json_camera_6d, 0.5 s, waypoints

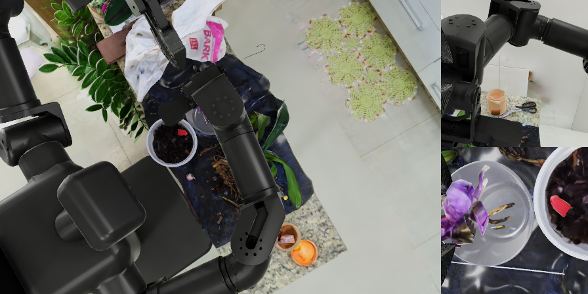R -22 -130 1079, 4 2 100, -56 -83 4, 52. L -79 -165 773, 45 81 39, -35 -24 91, 24. Camera 1198, 0 -15 -99
{"right": {"position": [-0.022, -0.130, 1.079], "rotation": [-0.826, 0.563, 0.023, -0.562, -0.826, 0.044], "gripper": 0.052}, "left": {"position": [-0.079, -0.165, 0.773], "rotation": [-0.824, 0.540, -0.174, -0.348, -0.240, 0.906], "gripper": 0.024}}

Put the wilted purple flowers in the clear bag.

{"right": {"position": [-0.023, -0.114, 1.191], "rotation": [-0.826, 0.563, 0.020, -0.562, -0.826, 0.040], "gripper": 0.010}, "left": {"position": [-0.079, -0.165, 0.773], "rotation": [-0.824, 0.540, -0.173, -0.348, -0.241, 0.906], "gripper": 0.024}}
